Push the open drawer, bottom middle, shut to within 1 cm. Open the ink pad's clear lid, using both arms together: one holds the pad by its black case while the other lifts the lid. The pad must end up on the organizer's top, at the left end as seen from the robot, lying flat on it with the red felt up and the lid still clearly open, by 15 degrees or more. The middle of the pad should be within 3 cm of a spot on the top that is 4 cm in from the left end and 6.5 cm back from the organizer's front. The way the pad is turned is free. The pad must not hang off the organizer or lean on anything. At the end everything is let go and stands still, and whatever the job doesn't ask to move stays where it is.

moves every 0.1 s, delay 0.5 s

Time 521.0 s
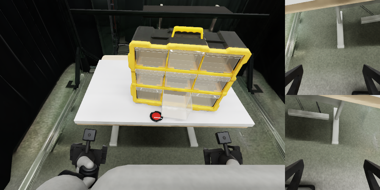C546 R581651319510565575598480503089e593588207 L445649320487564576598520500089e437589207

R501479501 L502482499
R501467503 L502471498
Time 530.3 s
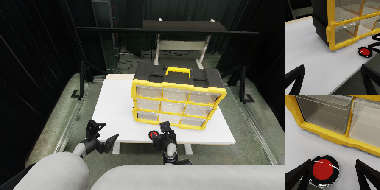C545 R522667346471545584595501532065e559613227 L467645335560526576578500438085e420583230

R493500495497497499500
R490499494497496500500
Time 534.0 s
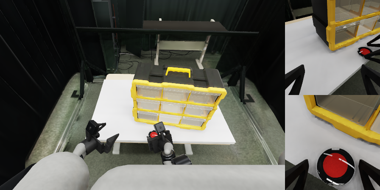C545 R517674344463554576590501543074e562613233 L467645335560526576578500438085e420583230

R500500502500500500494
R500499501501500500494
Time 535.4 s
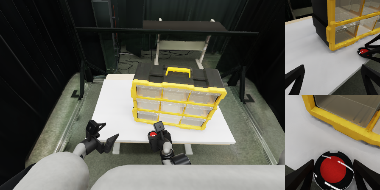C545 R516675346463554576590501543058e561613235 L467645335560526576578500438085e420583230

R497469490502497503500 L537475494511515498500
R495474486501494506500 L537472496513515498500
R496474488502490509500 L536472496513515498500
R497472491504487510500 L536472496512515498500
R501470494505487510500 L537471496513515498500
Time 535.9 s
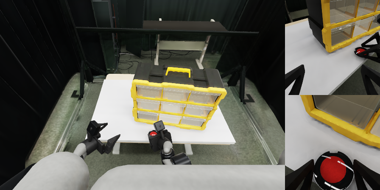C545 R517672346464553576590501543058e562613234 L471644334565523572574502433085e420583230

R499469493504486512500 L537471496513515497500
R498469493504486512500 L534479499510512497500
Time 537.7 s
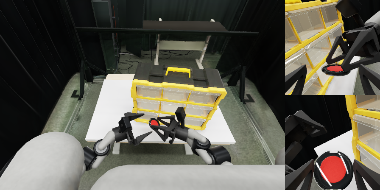C545 R515633337412510546547524585058e584607230 L508627333591499541540526412078e432597238

R500496500
R499498499e505497502
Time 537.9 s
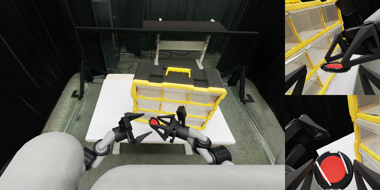C545 R515631337410507544544524587058e585607231 L508627333591499541540526412078e432597238

R499498499
R499498499
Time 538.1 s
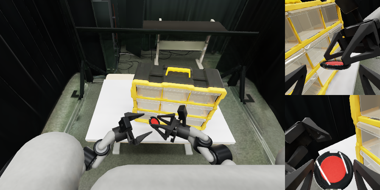C545 R515629337409505541541524588058e585607232 L508627333591499541540526412078e432597238

R498497499
R498498500
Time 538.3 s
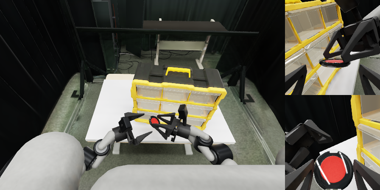C545 R515629337409504540540524588058e586607232 L508627333591499541540526412078e432597238

hold
hold
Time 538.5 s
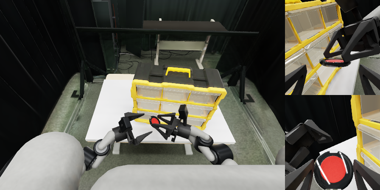C545 R515629337408504540540523589058e586607232 L508627333591499541540526412078e432597238

hold
hold
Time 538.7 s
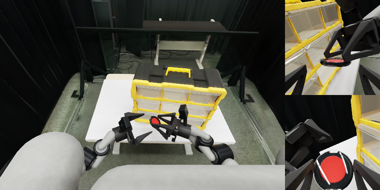C545 R515629337408504540540523589058e587606232 L508627333591499541540526412078e432597238

hold
L507504502
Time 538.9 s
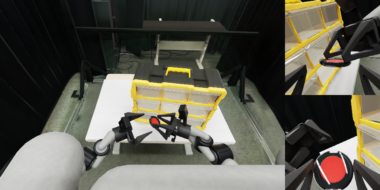C545 R515628336408504540540524589058e587606232 L508628333591499541540526412078e432597238

L513507504
L512504504
L509501505501500499495
L507502506501500500495
L508502504
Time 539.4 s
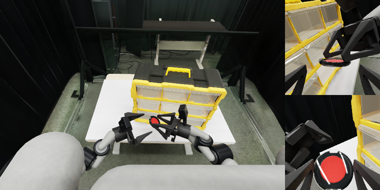C545 R515628337408504540540523589058e587606232 L508628333591500541540526412078e433597238

L506500503
L505501504
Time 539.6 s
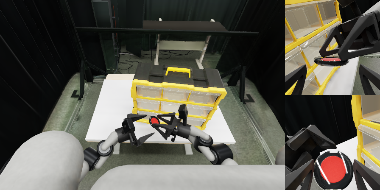C545 R515628337408504540540523589058e587606233 L511630333591500541539526412078e435598239

L506501504
L506501504
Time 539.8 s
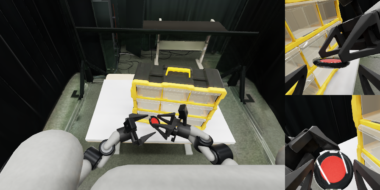C545 R515628337408504540540523589058e587606233 L512631334591500541539526412075e436600240

L506501504
L503500503500500500495
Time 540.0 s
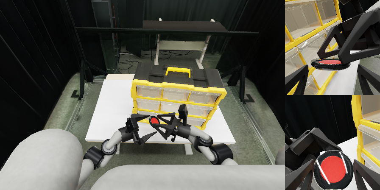C545 R515628337408504540540523589058e587606233 L514632334591500541539527412074e437601240

L501498502500500499495
L500498501500500499492
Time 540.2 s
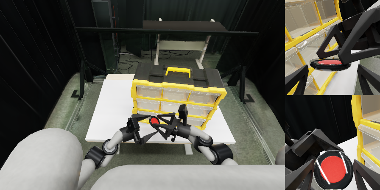C545 R515628337408504540540523589058e587606233 L515632335591500541539527412074e438601241

L500497501500500499492
L501497501501500499492
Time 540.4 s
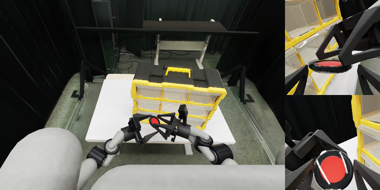C545 R515628337408504540540523589058e587606233 L516633336591500541539527412074e439602241

L501497499501500499492
L501496499501500499492
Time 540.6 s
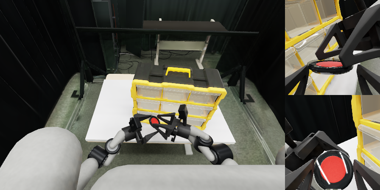C545 R515628337408504540540524589058e587606233 L517633336591500540539527412070e440602242

L501497499500500499492
L501497499500500499495
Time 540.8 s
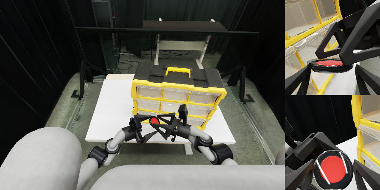C545 R515628337408504540540524589058e587606233 L516634336592500540539526412066e440602242

L501498499500500500506
L501498499
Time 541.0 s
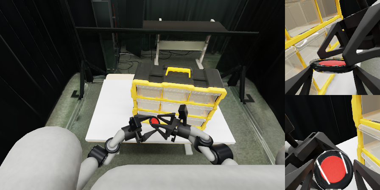C545 R515628336408504540540524589058e587606233 L516634337591501540539527412060e440602242

L501498499
L501498499
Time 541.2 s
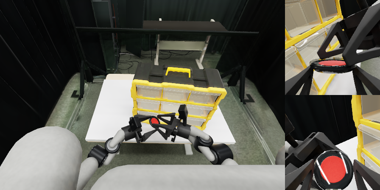C545 R515628336408504540540523589058e587606233 L516634337591500541539527412059e440602242

L501498499
L501498499
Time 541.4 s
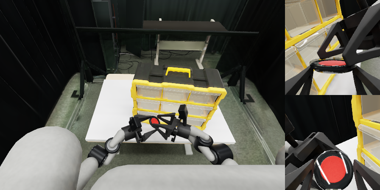C545 R515628336408504540540523589058e587606233 L516634337591500541539527412059e440602242

L501498499
L501498499
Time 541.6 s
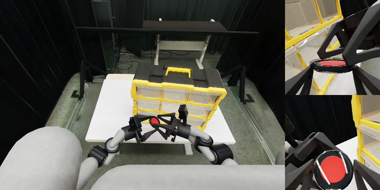C545 R515628336408504540540524589058e587606233 L516634337591501541539527412059e440602242

L501498499
R500499500498499497500 L501498499
R500498500497498495500 L501498499
R501497500496498492500 L501497499
R501497500495497490500 L501497499
R501497501494496487500 L501497499
R501496501493496485500 L501498499
R500496501493496485500 L502498499
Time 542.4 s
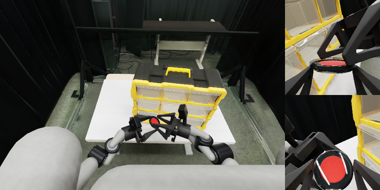C545 R515628336408506539540524589058e588606233 L516634337591501541539526412059e440602242

R500496501494496485500e521483528 L501498499
R500497501493496485500e521481531 L501498500
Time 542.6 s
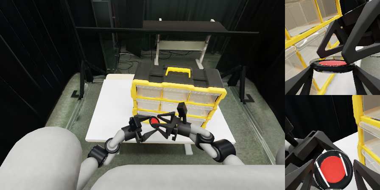C545 R515628336408512537539525589058e590605234 L516634337591501541539527412059e440602242

R501496501493496485500 L502497499
R500495502494496485500 L502497499
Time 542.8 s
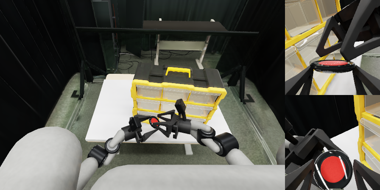C545 R515627337409522534539526588058e593603237 L516634337591501541539527412059e440602242

R499495502494496485500 L501497500
R499496502493496485500 L501497500
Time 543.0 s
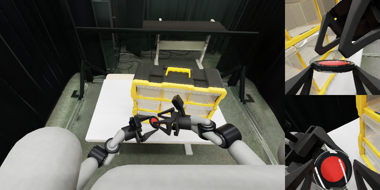C545 R515627337411533530539526588058e597601242 L516634337591501541539527412059e440602242

R500495502494495485500e503479539 L501497501
R499496502497497492500e503484524 L500498501
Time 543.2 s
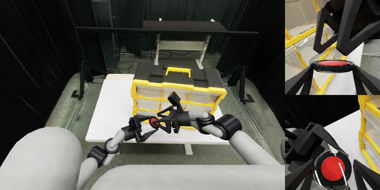C545 R515626337414544525539526588058e601597249 L516634337591501541539526412059e440602242

R500498501 L501498500
hold
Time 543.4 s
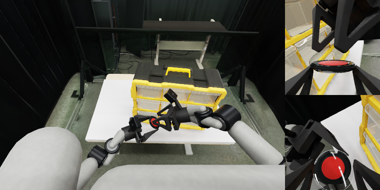C545 R515626337418554520539526588058e602595255 L516634336591501541539526412059e440602242

hold
hold
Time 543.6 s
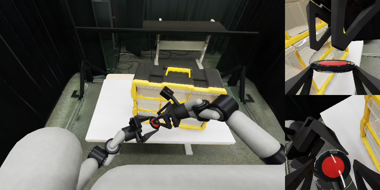C545 R515625337424564515539526588058e603592262 L516634336591501541539526412059e440602242

L500500499500501500520
L500500499500501500520
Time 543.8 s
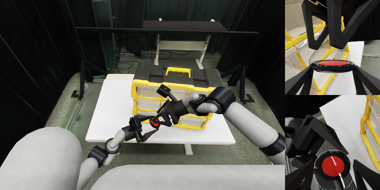C545 R515624337427568512539526588058e603589266 L516633337591500541540526412059e440602242

L499501501500500500513
L496502504
L496502503
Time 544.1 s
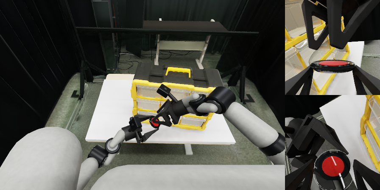C545 R515624337427568512539526588058e603589266 L516633337591500541540526412059e440602242

L497502502
L498500502
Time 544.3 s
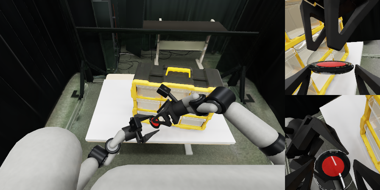C545 R515624338427568513539525588058e603589266 L517633336592500540538527412071e440602242

L485500496500499501500
L471500490499498500500
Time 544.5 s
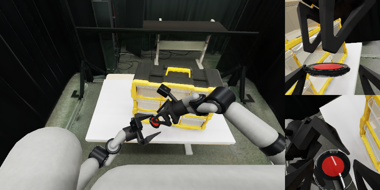C545 R515624338427567513539525588058e603589266 L518633335592499539538527411078e440602242

R494486503499501498500 L469501488496496500500
R489472506499502495500 L476505486493494500500
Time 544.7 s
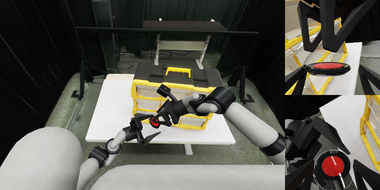C545 R515624338427567513539525588058e603589266 L518633335592499539538526411078e440602242

R483462509501501496500e488492530 L480503489493493500500
R482459510502500497500e487489532 L478504491492491500500
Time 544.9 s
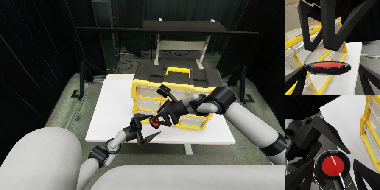C545 R515624338427567513539526588058e603589266 L517633336592499540538527412078e440602242

R485463509500501495500 L478503491490490500500
R485466509500501495500 L480504490490491500500
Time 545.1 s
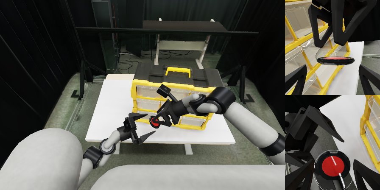C545 R515624338427567513539526588058e603589266 L512632335591499541540528412078e437601241

R482463507500501497500 L479505490491491500500
R484464507500501496500e477487532 L478504490490490500500
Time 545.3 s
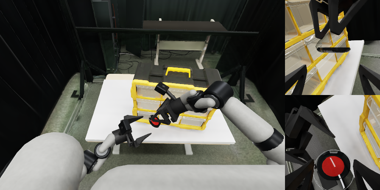C545 R514623338431571512543527586058e601589269 L507632333590500544543524413078e434598237

R484463508500501497500e486474533 L480504490490491500500
R487463513501502495500 L480504489490491500500
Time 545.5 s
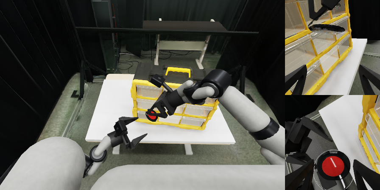C545 R510613340434574513544524586058e598587277 L501632332586503551550519416078e430595234

R485465511500502494500 L478505489490489500500
R484468508500500495500e528383529 L482505489491491501500e476465516
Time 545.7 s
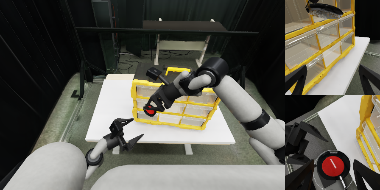C545 R508607341437576514546523586058e592587283 L497632330582506557556514418078e427591231

R500468524502504490500e512386524 L492506490493496500500e481472521
R505466541503507488500e485414519 L499502495
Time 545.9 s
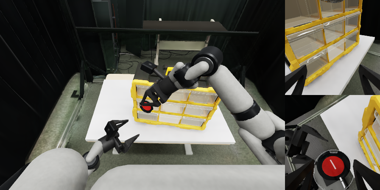C545 R504602341438577512547524585058e588587287 L493632330579508561561510421078e425588229

R496475523502503493500 L500497502
R489487517500500494500
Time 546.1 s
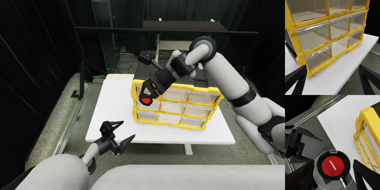C545 R501595344441580513549522584058e587576295 L487632328573512568568505426078e420583228

R494499526497502491500e468474512 Le496492512
R496498529498502492500e468471510 Le495491513
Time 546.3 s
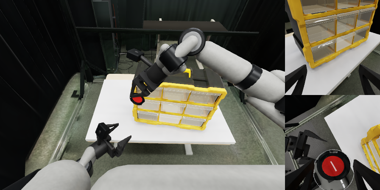C545 R497591344445583511549521584058e590557301 L484634326568517571572501430078e417577230

R493492528500501493500 L497499502
R494496531500501491500 L498498502
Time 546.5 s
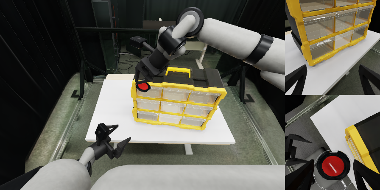C545 R500585353453586517556515582058e588542304 L483634326569518570571501430078e415575233

R494499530499502492500 L501501497
R492500522498501495500e462479502 L501501498
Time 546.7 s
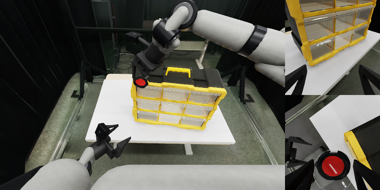C545 R498584355455588516556514581058e584539306 L483634326569518570571501430078e415575233

R492498518499500496500e466476499
R496497517501500496500 Le498494509
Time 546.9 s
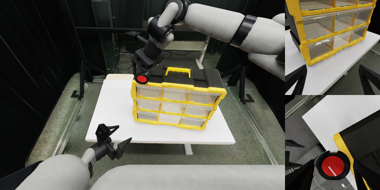C545 R498585363463592516560511579058e576533308 L484634326569517571572499430078e414573235

R494498513500500497500 Le498494509
R495499506 L499498501
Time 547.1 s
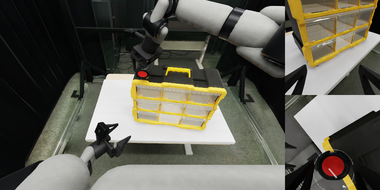C545 R499586370470594516563507578058e569531310 L483633326569517571572500431078e414573235

R495499504 L500497502
R497501505 L501500498
